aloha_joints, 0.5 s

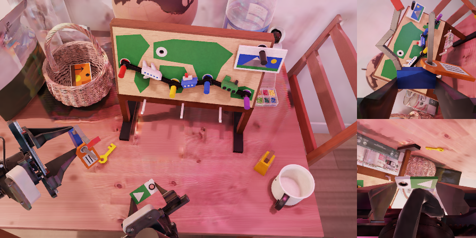R joints 76 94 49 10 48 10, 217 58 143, 84 36 -40, -49 83 -28, 64. L joints 8 48 41 -5 57 69, 275 196 312, 64 -76 -12, -47 -26 -85, 48. Camera 0 4 849, 52 -3 -85, -1 -100 3
[0.148, 0.838, 0.723, -0.086, 1.003, 1.205, 0.54, 1.335, 1.647, 0.849, 0.172, 0.839, 0.171, 0.73]

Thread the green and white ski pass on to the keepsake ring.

[0.148, 0.838, 0.723, -0.086, 1.003, 1.205, 0.06, 1.370, 1.403, 0.756, 0.332, 0.670, -0.292, 0.27]
